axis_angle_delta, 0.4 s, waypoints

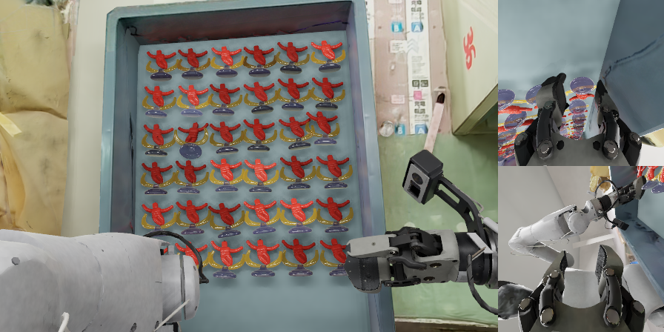R 330 -59 247, 0 100 0, -34 0 -94, 46. L 309 235 50, 7 25 -96, -8 97 25, 42. Camera 290 -6 897, 23 10 -97, 1 -99 -11

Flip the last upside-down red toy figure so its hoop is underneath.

right position: 0.0 0.0 0.0; gripper: 4.6
left position: 0.7 -0.8 2.6; rotation: -0.13 -0.32 -0.94 0.6; gripper: 4.1
